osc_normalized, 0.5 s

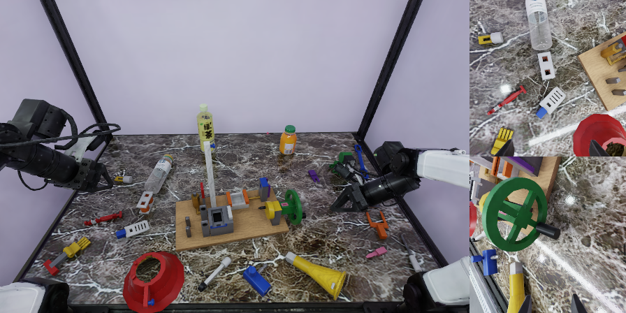R 244 -285 104, 10 68 -72, 41 -69 -60, 32. L 238 333 223, 45 -21 -87, -28 -95 9, 64. Camera -171 -6 653, 76 1 -65, 0 -100 -1

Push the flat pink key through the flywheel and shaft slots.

[-0.108, -0.125, -0.016, -0.290, -0.266, 0.421, 0.33, 0.000, -0.006, 0.006, 0.002, 0.002, -0.005, -0.33]
